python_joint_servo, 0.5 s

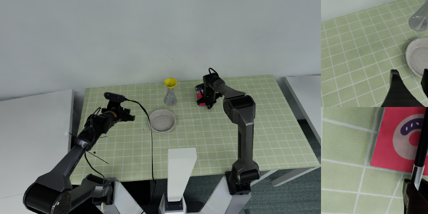R joints 10 126 -93 -8 65 0, 419 -261 22, -4 -14 -99, 22 -97 13, 9. L joints -21 61 -44 0 30 0, 293 184 219, 68 -25 -69, -36 -93 -1, 29. Camera -187 35 930, 57 -1 -82, -6 -100 -3
right.servo_j([0.176, 2.204, -1.632, -0.138, 1.133, -0.007])
right.gripper.move(0.009)
left.servo_j([-0.369, 1.069, -0.775, 0.005, 0.519, -0.005])
left.gripper.move(0.029)

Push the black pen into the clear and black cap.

right.servo_j([0.185, 2.210, -1.641, -0.150, 1.145, -0.009])
right.gripper.move(0.028)
left.gripper.move(0.030)
